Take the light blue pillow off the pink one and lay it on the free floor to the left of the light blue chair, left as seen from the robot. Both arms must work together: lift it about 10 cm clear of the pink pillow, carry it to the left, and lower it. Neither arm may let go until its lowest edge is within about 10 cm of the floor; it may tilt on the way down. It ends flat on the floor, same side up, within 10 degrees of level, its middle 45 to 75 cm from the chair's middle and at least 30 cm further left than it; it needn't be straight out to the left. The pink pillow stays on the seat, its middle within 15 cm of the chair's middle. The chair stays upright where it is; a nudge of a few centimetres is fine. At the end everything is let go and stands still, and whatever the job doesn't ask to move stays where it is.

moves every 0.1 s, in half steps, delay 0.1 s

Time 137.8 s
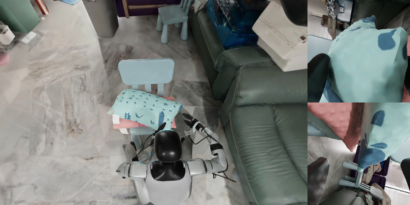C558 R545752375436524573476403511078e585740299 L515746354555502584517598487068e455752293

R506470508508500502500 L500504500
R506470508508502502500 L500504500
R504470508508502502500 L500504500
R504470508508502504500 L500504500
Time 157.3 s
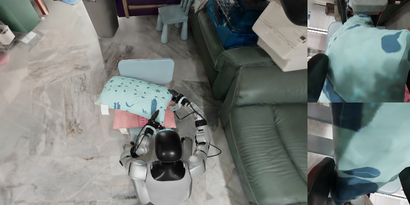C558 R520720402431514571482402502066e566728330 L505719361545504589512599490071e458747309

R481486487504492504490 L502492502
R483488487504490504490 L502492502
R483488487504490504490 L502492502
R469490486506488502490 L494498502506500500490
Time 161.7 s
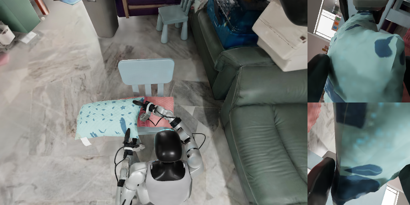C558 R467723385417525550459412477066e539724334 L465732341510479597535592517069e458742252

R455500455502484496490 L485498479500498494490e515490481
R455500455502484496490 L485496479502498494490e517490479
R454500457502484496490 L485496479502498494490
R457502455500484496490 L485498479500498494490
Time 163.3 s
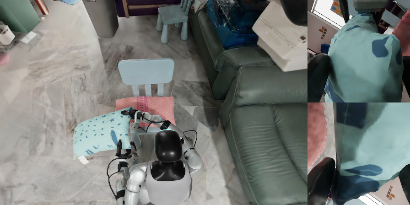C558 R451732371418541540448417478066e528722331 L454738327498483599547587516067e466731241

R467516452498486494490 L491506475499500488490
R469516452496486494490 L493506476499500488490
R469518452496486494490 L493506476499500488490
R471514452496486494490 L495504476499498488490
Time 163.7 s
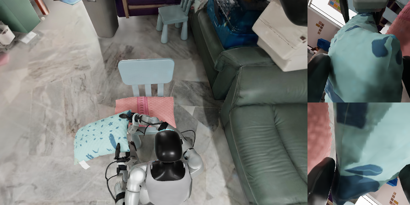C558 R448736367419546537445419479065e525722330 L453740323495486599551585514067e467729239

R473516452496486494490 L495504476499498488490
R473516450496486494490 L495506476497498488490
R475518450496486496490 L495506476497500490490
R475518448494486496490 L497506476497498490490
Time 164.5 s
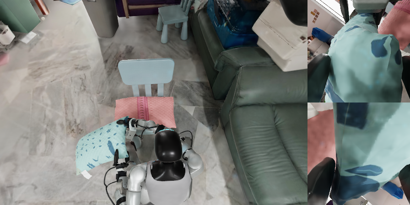C558 R444743359421554531440423480065e522724327 L451744315490492599556582512067e471724237

R477518443492482498490 L502504474494496492490
R477516441492482498490 L502504474494496492490
R477516443492482500490 L502504474496496492490
R478516439490482499490 L502504474496496492490
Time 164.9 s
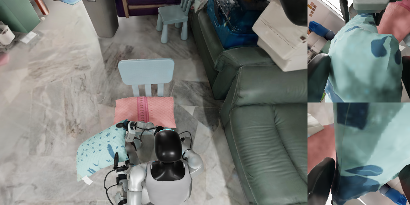C558 R443747355422557526438424482065e521725326 L451746311487496599558581511067e473721236

R478516437490482499490 L504504472494496492490
R480514437490482499490 L504504472494496492490
R480512437490482499490 L502502474496496492490
R480512437492482498490 L502502474496496492490
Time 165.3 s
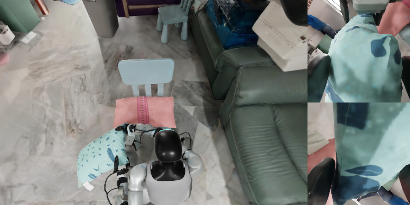C558 R442751350423560522436425483065e520726325 L452747307484501599560579509067e475718235

R480512435490482497490 L502504472497496490490
R480514433490482497490 L502504470497496490490
R482516433490482497490 L502506470497496490490
R484514433490484495490 L502506468497498488490
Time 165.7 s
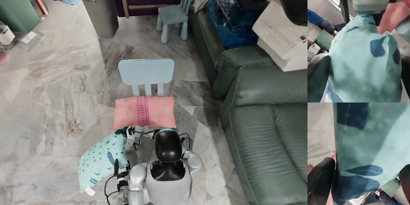C558 R442754346425564518434427484065e519727323 L452749303482504598563577508066e477716234

R484514433492486494490 L500506468497498484490
R484514433492486492490 L498506466497498482490
R484512435494486494490 L498506468497498482490
R486512437494488492490 L496506466499500480490
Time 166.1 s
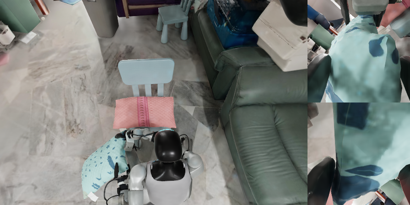C558 R442758341430570515428432485065e517728321 L452751298482508598568573507066e476714234

R487514441497490488490 L496508466499500478490
R487514443497492486490 L494508464499500476490
R487514445497494486490 L496510466499500476490
R489514449499496486490 L494510466500502474490
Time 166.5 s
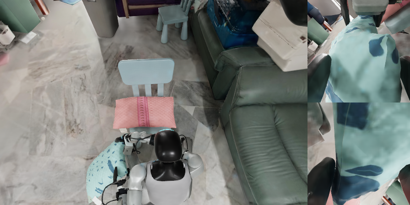C558 R442762336439577515421440487065e515728319 L452754293483511598576565506066e473714235

R493514455499498484490 L496510466502504474490
R488506459501496490490 L496506472501502480490
R490506465500496492490 L498504474499502482490
R490506467498496494490 L498504474499502482490
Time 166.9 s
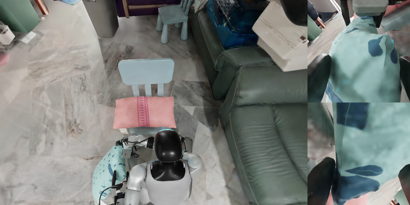C558 R443765332447583516415449488065e512727316 L451756289486511598583556505065e469715235

R490504471498496494490 L499504478499502484490
R489502475 L499502480499502488490
R487498477 L501498484496502494490
R489496481498496504490 L501498488496502496490
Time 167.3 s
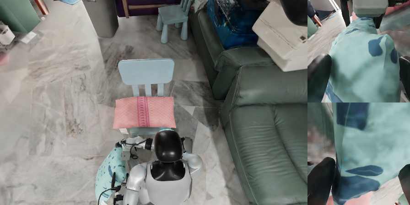C558 R443767331452586517413453488065e510725314 L450756288488511599586551505064e467716236

R487496481498496504514 L501498488
R487494481498496504514 L501498488
R489494481498494504511 L501498488
R487494481498494506500 L501502488494500498460
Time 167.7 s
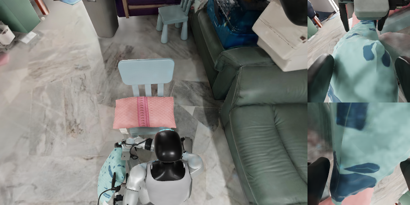C558 R443767330452586517412454488078e510725314 L450756288488509599586551506058e467716236

R487494481498496506500 L499504488492500498460
R487494481498496506500 L499504488492500498460
R489494481498496506500 L499504488492500498460
R489494481498494506500 L499504488492500498460
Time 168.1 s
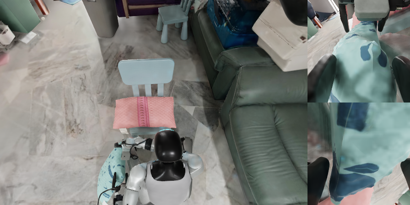C558 R443767330452586517412453488078e510725314 L450756288488509599586550506055e466716236

R489496481498496506500 L499504488492500498490
R493486480498496504500 L496510494492500502490
R499476478498496504500 L494516500492502506490
R503466478498494504500 L490522505489502509490
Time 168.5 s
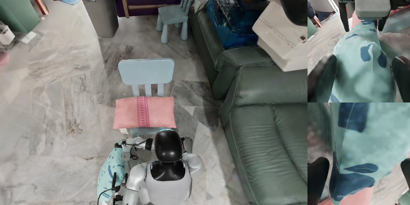C558 R444765330452586517412454487078e511726315 L450756288488509599586550505054e466716236

R505464478498496506500 L485526509489502511490
R505462476498496504500 L479530509487502513490
R499472476496496506500 L480526503487500511490
R503474480496496504500 L476526501487496511490
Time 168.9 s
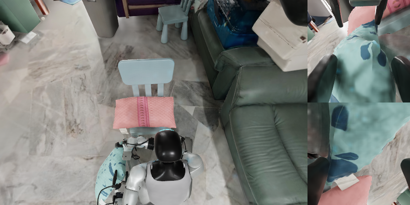C558 R446760329452586518413454486078e513728317 L450758291493509599584554500053e465718237

R507474482496496504500 L476528501485496511490
R509468481496496506500 L472532502485496513490
R509466481494498506500 L472534502485498513490
R511466481494498506500 L472534502485496515490
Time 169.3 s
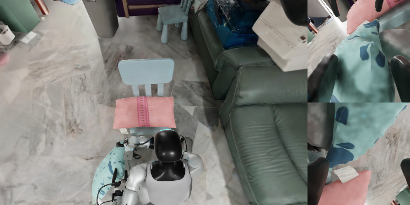C558 R449756329452586518413453486078e515729318 L449760294494511599581558498051e463719238

R505476480494496506500 L476528497487496511490
R507478484496498508500e513496517 L476526499487496511490
R511476489496500508500e517496519 L476526501487496509460
R515474489496502508500 L474528502487496511460
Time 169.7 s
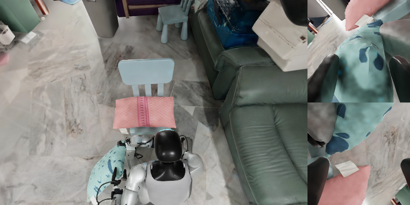C558 R452752330450584520413452488078e517730320 L447764295495515599578562495048e462721239

R513474483495500510500 L474528502487496511460
R515474489495500510500 L474528502489498511490
R509480490496500508500e515492517 L478520499492498508490
R508480494497502510500e519490519 L478522499490496507490
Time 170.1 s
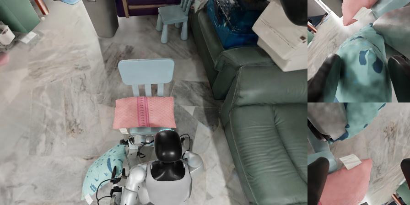C558 R455749330448583521415449489078e521730323 L445768297494518598575566492045e461724240

R512484495495504512500 L478522503489498509490
R516482495495504514500 L474528506489498511490
R516480499497504514500 L472528506489498513490
R510484499497502510500e519490517 L478520501491498510460
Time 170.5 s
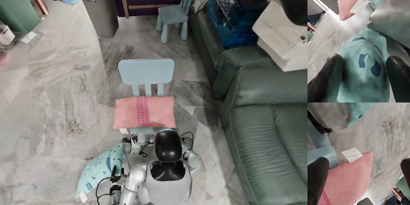C558 R459747332445580523417445492078e525729327 L442772299494522597571569489041e460726241

R508484502497504512500e523486519 L478520501491498510460
R512488501497504512500 L476522505491498510460
R514488501495506516500 L474528506489498511461
R516484505497508516500 L472528506489498511462
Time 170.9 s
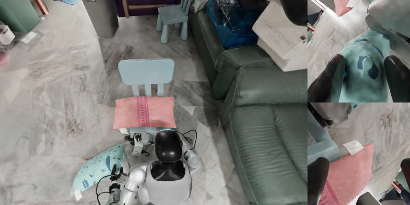C558 R463745334442577526419441495078e530728330 L440776301494525597568572485036e458728243

R515482511499508516500e529494514 L474528504489498511465
R517482517501510516500e531490516 L474528504489498511466
R515486511499508516500 L474528504489498511466
R514488507497506516500 L472528504489498511467
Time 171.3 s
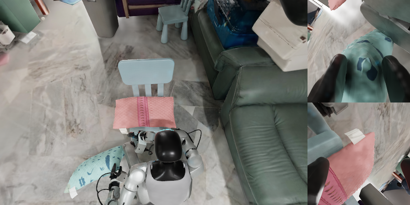C558 R467743338439572532424435499078e535729331 L438781304493530595563575481034e457731245

R513488511499506516500 L474528504489498511490
R515486517499508516500 L474528504489498509490
R515482521501510518500e530496508 L476528505489500509490
R515482521501510518500e532492508 L476528505489500509490
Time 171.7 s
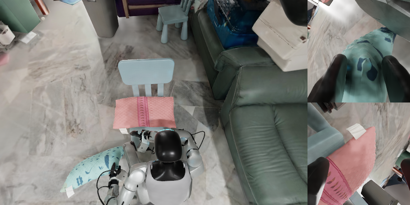C558 R471742342436568536428430503078e541730332 L435786306493534594559577476033e455734247

R517488517499508516500 L478528503489500509490
R513490511499506516500 L478528503491498510490
R515490515499508516500 L478530503489498509490
R513486519499508516500 L478528503489498509490
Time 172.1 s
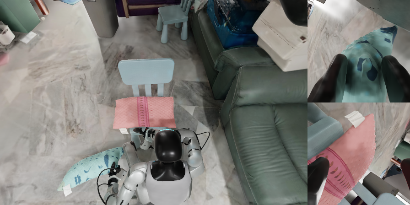C558 R475742345434564539433426507078e546730333 L433791308492539592554579471033e454737250

R515482525503510516500 L478530503489498509490
R515482525503508516500 L478530503489498511490
R517484523503508516500 L478530503489498511490
R515484523503508516500 L478528501489498509490
